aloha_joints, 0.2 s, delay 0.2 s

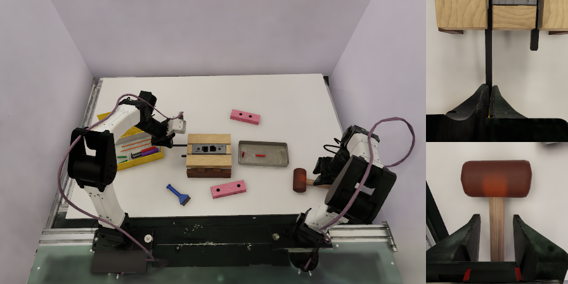R joints -30 87 56 -64 2 72, 198 -391 67, -9 2 -100, 97 -21 -9, 45. L joints -11 107 78 -53 39 77, 341 158 80, -2 -63 -78, -100 2 1, 6. Camera -177 -4 944, 52 0 -85, -1 -100 0
[-0.198, 1.867, 1.355, -0.924, 0.677, 1.342, 0.07, -0.530, 1.513, 0.974, -1.117, 0.036, 1.250, 0.49]

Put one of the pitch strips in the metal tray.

[-0.172, 1.856, 1.347, -0.932, 0.673, 1.369, 0.00, -0.530, 1.513, 0.974, -1.117, 0.036, 1.250, 0.50]
